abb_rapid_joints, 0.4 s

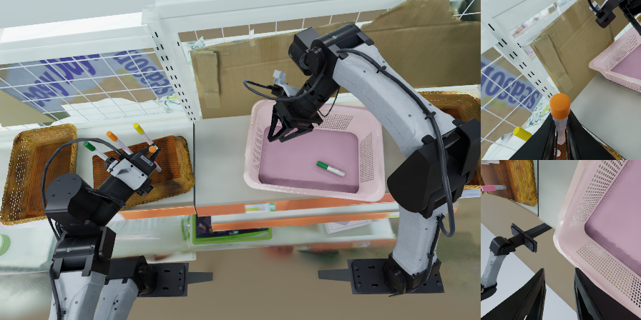R joints 27 120 117 -89 -39 8, 303 -37 186, -31 55 -77, 21 -75 -62, 33. L joints 4 32 24 -5 34 36, 261 234 231, 84 -50 -19, -53 -71 -46, 12. Camera 10 11 760, 38 6 -92, -2 -100 -7
T_ROB_R: MoveAbsJ [26.8,120.1,116.5,-88.5,-39.2,7.7], vmax, fine, tool0;
T_ROB_R: g_MoveTo 33.0;
T_ROB_L: MoveAbsJ [3.9,32.1,23.5,-4.7,33.9,35.9], vmax, fine, tool0;
T_ROB_L: g_MoveTo 12.0;

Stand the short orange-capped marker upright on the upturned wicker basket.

T_ROB_R: MoveAbsJ [24.0,112.4,103.1,-87.2,-22.7,-13.5], vmax, fine, tool0;
T_ROB_R: g_MoveTo 33.9;
T_ROB_L: MoveAbsJ [27.6,38.0,27.6,-15.2,53.6,33.1], vmax, fine, tool0;
T_ROB_L: g_MoveTo 0.0;
